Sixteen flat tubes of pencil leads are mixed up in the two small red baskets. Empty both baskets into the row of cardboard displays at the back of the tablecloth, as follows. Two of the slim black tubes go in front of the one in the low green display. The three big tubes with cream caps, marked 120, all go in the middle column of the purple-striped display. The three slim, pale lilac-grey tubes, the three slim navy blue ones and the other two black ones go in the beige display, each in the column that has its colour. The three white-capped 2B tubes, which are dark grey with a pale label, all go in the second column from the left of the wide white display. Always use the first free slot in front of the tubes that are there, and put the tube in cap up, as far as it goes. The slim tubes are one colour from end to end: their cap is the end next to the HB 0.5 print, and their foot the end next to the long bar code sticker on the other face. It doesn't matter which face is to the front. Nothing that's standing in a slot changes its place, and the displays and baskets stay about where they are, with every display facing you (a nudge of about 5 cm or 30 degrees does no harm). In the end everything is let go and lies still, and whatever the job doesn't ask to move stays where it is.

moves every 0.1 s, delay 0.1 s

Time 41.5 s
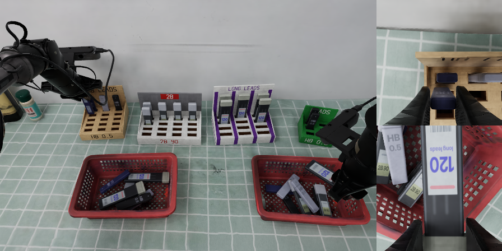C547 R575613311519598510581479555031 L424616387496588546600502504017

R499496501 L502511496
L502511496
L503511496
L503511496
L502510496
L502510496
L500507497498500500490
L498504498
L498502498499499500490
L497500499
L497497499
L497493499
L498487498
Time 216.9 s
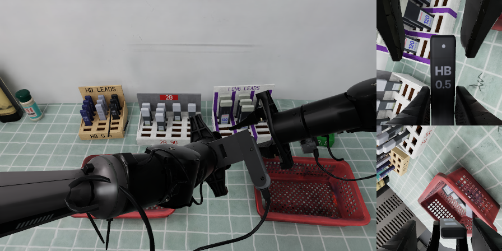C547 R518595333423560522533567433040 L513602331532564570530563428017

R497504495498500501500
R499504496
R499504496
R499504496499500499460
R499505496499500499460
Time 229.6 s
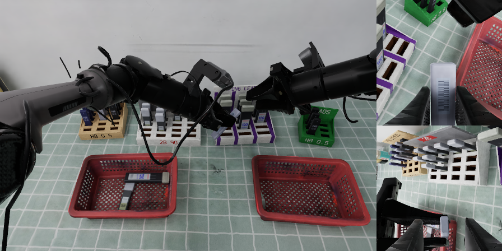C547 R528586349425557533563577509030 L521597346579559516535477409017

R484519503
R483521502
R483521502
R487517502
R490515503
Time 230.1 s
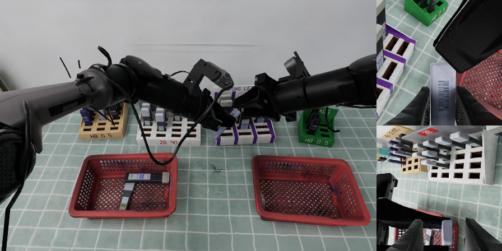C547 R522590348425557533563577510030 L521597346579559516535477409017

R493513502
R495511502
R496506500500500499500
R497501498500499500500
R498501498500499500470
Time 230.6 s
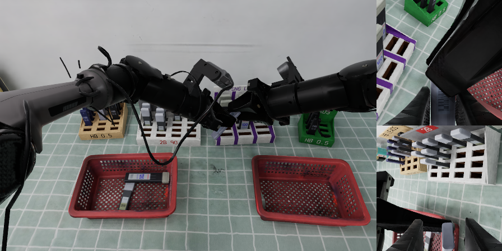C547 R519592348425557534563577510030 L521597346579559516535477409017

R498502499499500500470
R498502499499500500485
R497501499499499500493
R497501499499499500493
R497501498499499500493
R497501499
R498501499
L500499498500500501520
L499497497500500500520
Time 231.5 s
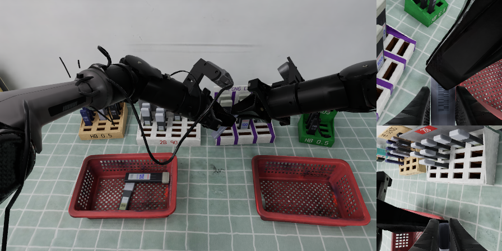C547 R520593348425557534563577510007 L520597346580559516535477409019

L489493495499500502515
L478490493499499503500
L472485492494496499500
R501500502500501500493 L469482491490494494500
R496499501492506505493 L462481485478485486500
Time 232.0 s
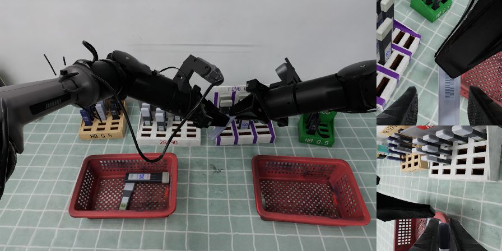C547 R519593347424557532562578509007 L514594345578560517538475411036

R491498500484510511493 L455480480468476480500
R483496498470517519493 L450478476461470474510
R477493496460521525493 L449476475459467470510
R473490495452524529493 L457477477465470471505
R471489494448524530493 L464479481471474473500
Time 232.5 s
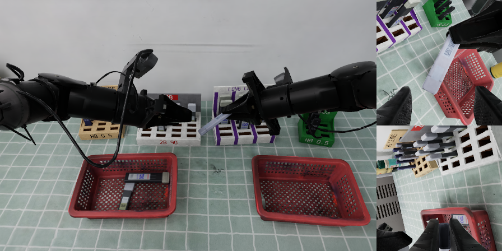C547 R514591347420553529545584471008 L494587339585545527552429452045

R471489494446523530493 L479484487482484482495
R472488494445522529493 L490488490490492489495
R474488495447520527493 L497492493496498494500
R476488495449518525493 L500494494499500496500
R482490496460513519493 L501495495500501497500
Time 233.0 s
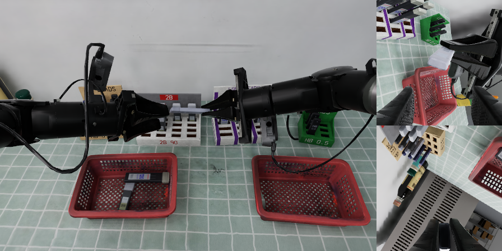C547 R503587346411540522499547412008 L486583336586535537544413479041

R487492497471509514493 L502495495
R493494499484505508493 L502495495
R496496500492503505493 L502495495
R498497500496501503493 L501496495
R499497500498501502493 L500497497
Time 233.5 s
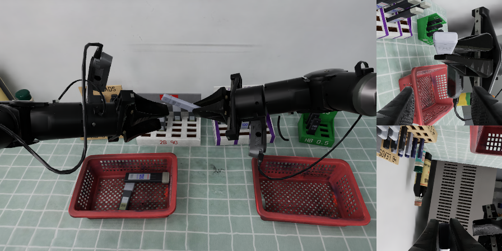C547 R499586346409535520485517403008 L486582335587533536542412479041

R499497499
R499497499
R499498500
hold
hold
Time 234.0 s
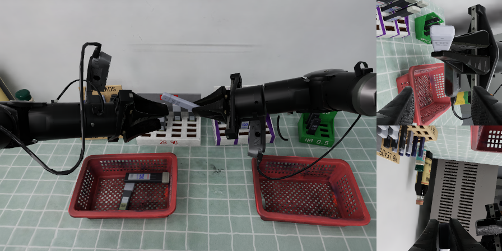C547 R499585347408534521484515403008 L486581335587533536542412479041

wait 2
L500503503500502502500
L499505506500504503500
L503505516500503504500
L506507524500501504500
L510505528
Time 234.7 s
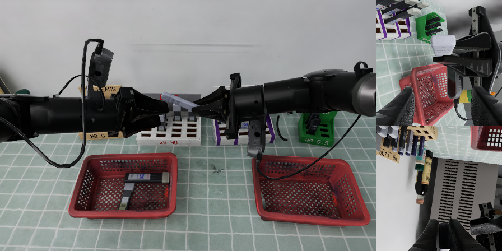C547 R499585347408534521483515403008 L486581337588534534543413476041

L512505529
L512505524
L510505520
L506505513
L504506508
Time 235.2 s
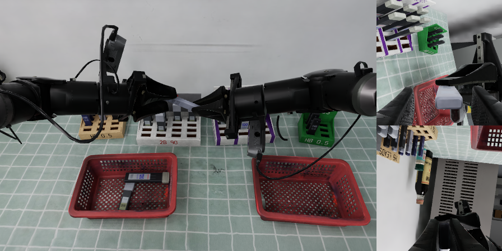C547 R499585347408534521483515403008 L490581347587535534544413476041

L503501503498499499500
L504496499498500497500
L504496499498500497460
L504497499499500498460
L503499500499500499475
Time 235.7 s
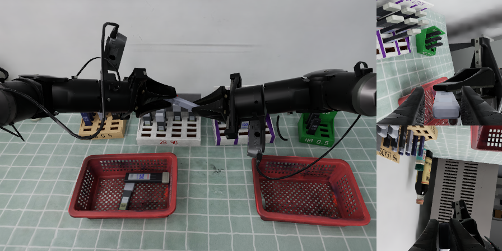C547 R499585347408534521483515403008 L490581348588533534542413476021

L502500500499500499484
L503500500499500499484
L503500500499500500484
L502500500
L502500500
R503498499500500500519 L502500500
R506497499500501500519 L502500500
R516496494503499498513
R526497490506497495500
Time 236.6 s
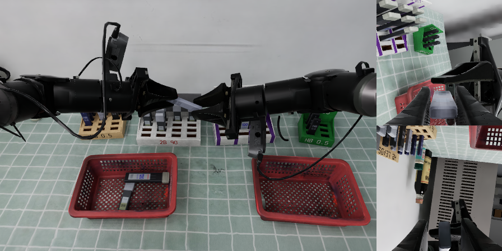C547 R500584346408533521483515403025 L491580347588533533542412477017

R530498478512491488500 L498501502
R530500468517487482500 L498502502
R531506455527479473500 L492515501497501509490
R533513447534474466500 L487528501494503518490
R540518447539470462500 L470545506491503532490
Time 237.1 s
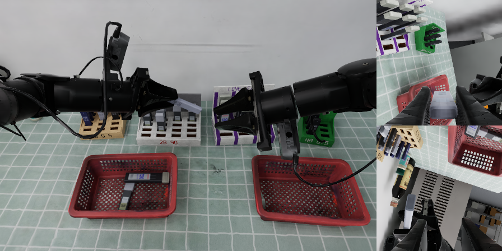C547 R510582333413547515505537407025 L491581347587537532545413477017

R546520451541468460500 L455558510489501542490
R554520460541467459500 L438556519491496546490
R559519467541467458500 L427549526495492546490
R564516475540467457500 L421534534500488543490
R567513480539467456500 L419522538504486541490
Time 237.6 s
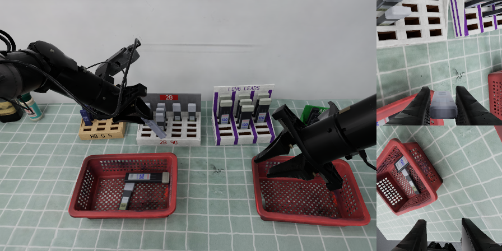C547 R529589310441580514567558453025 L472600352554580525584447486017

R570507486537467455500 L421508542508484538490
R571502490535467455500 L423498543510484535490
R561497496530472460500 L436497536511486527490
R551495500525477466500 L448499529510489521490
R533494504517485478500 L464511519507493513490
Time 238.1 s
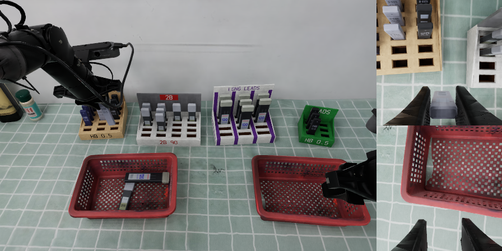C547 R556593300480591535598518510025 L444603366506592539600493500017

R518495507511491487500 L475520513504496507490
R508495508507495493500 L483521507502498504490
R504496508505498496500 L487521503
R502496508504498497500 L490513502
R502496508504499498500 L492507502
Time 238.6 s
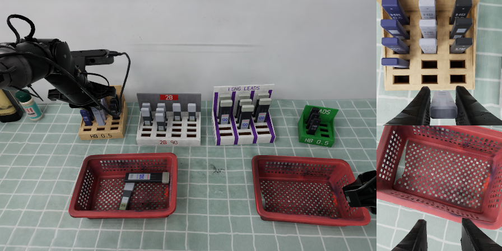C547 R563593300489590542598502521025 L438609370498591542600500504017

R502496508504499499500 L493504502
R501497507504499499500 L493503502
R501498505 L493503502
R501499503 L493503502
L494503501
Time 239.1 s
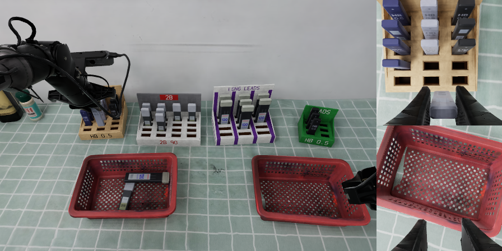C547 R563592302489589545597500523025 L437610370497590543600501504017

L496503500
L498502500
hold
hold
hold
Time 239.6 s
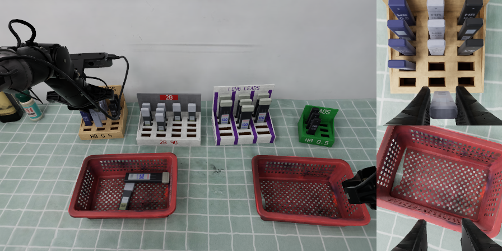C547 R563592302489589545597500523025 L436611370496590543600502504017

hold
L499499501
L499499501498500500490
L500500509498500498490
L501501515497499497490
L500501517498500497490
L500502516498501498490
L500504512
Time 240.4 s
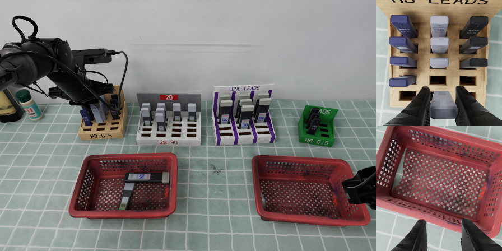C547 R563592302489589545597500523025 L435612376497591541600500506017

L501506508500501499490
L502507503
L503507502
L500505501501501501490
L498504500500502502490
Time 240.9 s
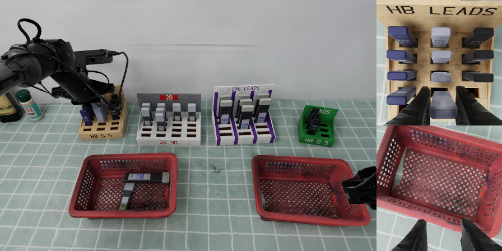C547 R563592302489589545597500523025 L434614379498591541600500506017

L499502500
hold
hold
hold
hold
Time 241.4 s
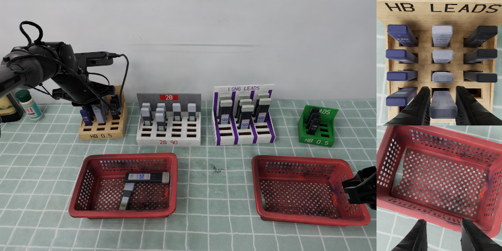C547 R563592302489589545597500523025 L434615378497591541600501506017

hold
L500500500
L500501500
L500504500
L500507500
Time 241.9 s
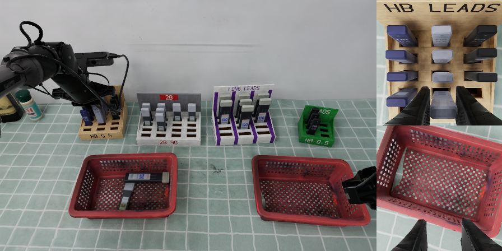C547 R563592302489589545597500523025 L434615378497591541600501504017

L500510500
L500512500
L501511500
L503509500
L503506500
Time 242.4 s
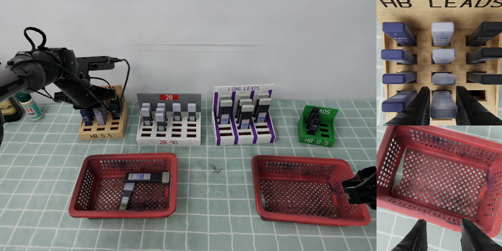C547 R563592302489589545597500523025 L434618379497591541600501504017

L502504499
L502502499
L502502499
L502501499
hold
hold
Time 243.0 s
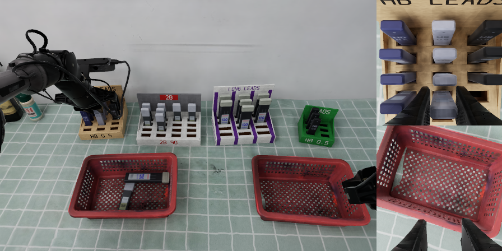C547 R563592302489589545597500523025 L434620379497591541600502504017

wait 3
L501502500
L501503500
L501507501
L501510501
L501509500
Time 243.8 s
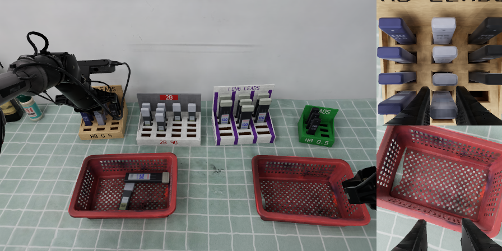C547 R563592302489589545597500523025 L434621379497591541600502504017

L501506500
L501503500500500500514
L501502500500500500511
L501502500500500500507
hold
